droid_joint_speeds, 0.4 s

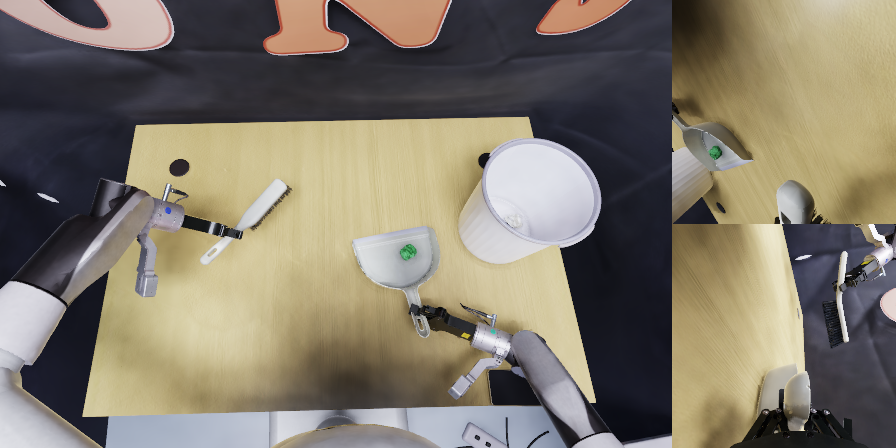R joints -23 53 -11 -90 -66 -51 -31, 303 -185 69, 41 90 -13, 24 4 97, 12. L joints -98 54 115 -72 82 -55 38, 472 224 171, 4 -63 -78, 41 72 -56, 19. Camera 187 4 982, 35 -1 -94, -3 -100 0

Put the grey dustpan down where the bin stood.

[0.00, 0.00, 0.00, 0.00, 0.00, 0.00, 0.00, 1.00, -0.09, 0.71, 0.23, -0.15, 0.47, 0.03, 0.62, 0.99]
